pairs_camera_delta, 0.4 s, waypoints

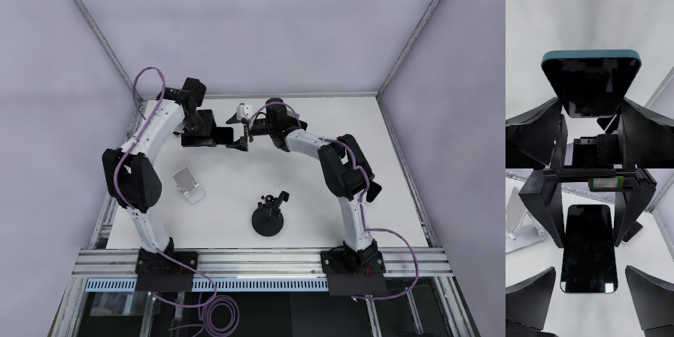R -86 -126 865, -99 6 10, -3 -97 25, 89. L -148 -123 867, 5 25 97, -2 -97 25, 70. Camera 847, -2 -50 -87

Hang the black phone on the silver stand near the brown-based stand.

R: position x=-3 y=+4 z=+12 rotation rx=-0.5 ry=+0.6 rz=+0.5 grip=+1 | L: position x=+0 y=-1 z=-1 rotation rx=+0.1 ry=+0.0 rz=+0.0 grip=-41
